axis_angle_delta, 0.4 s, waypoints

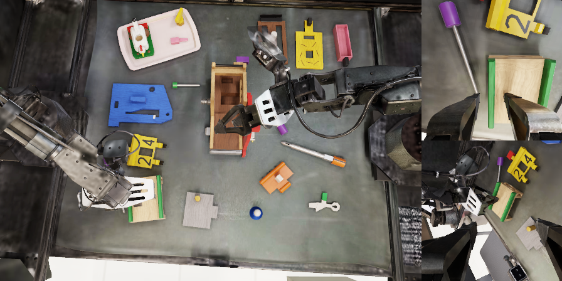R -33 3 249, -11 79 -61, 42 -52 -75, 62. L -175 230 50, 0 1 -100, 17 -99 -1, 33. Camera -225 26 863, 25 2 -97, 5 -100 0

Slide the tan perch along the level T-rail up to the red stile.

right position: 0.0 0.0 0.0; rotation: 0.65 -0.71 0.27 0.1; gripper: 6.3
left position: -0.3 0.0 0.8; rotation: -0.72 0.60 -0.33 1.3; gripper: 3.3
